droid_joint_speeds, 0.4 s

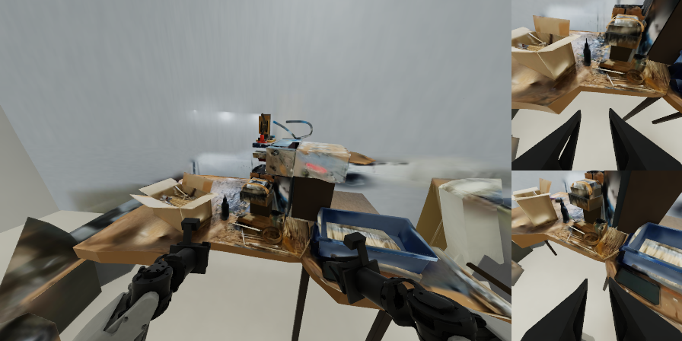R joints -8 -64 21 148 -89 -34 -54, 445 -171 219, 84 26 -47, 29 -96 0, 32. L joints 2 40 -6 -141 82 54 -59, 502 232 223, 88 -7 -46, -8 -100 1, 43. Torso joints -327. Base. Camera 145 58 612, 94 0 -33, 0 -100 0

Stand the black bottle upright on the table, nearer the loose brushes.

[0.00, 0.00, 0.00, 0.00, 0.00, 0.00, 0.00, 0.65, 0.00, 0.00, 0.00, 0.00, 0.00, 0.00, 0.00, 0.51, 0.000, 0.050, 0.010, -0.012]
